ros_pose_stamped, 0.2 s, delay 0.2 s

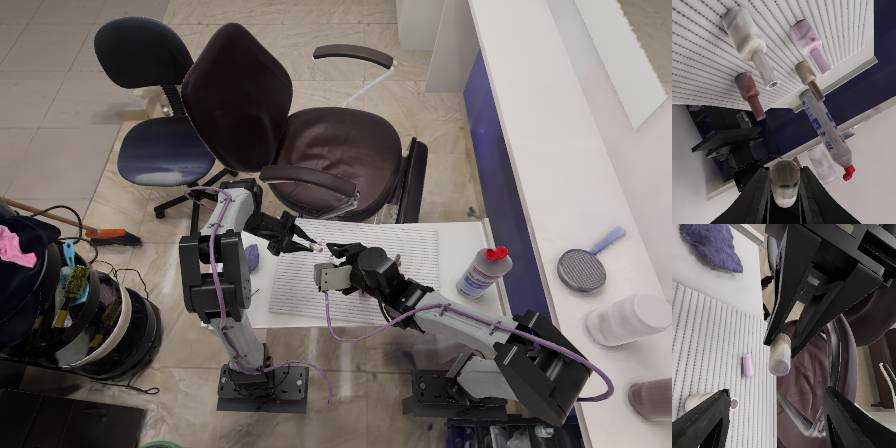R 263 73 174, 59 69 -43, 62 -5 78, 50. L 302 126 154, -9 -81 -58, 79 -41 45, 16. Camera -82 35 974, 47 3 -88, 3 -100 -2
right_pose: {position: {x: 0.2633, y: 0.0729, z: 0.1738}, orientation: {x: 0.491, y: 0.687, z: 0.533, w: 0.048}}
right_gripper: {position: 0.0495}
left_pose: {position: {x: 0.3018, y: 0.1260, z: 0.1538}, orientation: {x: 0.805, y: 0.377, z: -0.240, w: 0.390}}
left_gripper: {position: 0.0158}

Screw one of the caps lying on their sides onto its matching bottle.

right_pose: {position: {x: 0.2626, y: 0.0723, z: 0.1714}, orientation: {x: 0.493, y: 0.689, z: 0.529, w: 0.047}}
right_gripper: {position: 0.0502}
left_pose: {position: {x: 0.3018, y: 0.1260, z: 0.1538}, orientation: {x: 0.805, y: 0.377, z: -0.241, w: 0.389}}
left_gripper: {position: 0.0000}
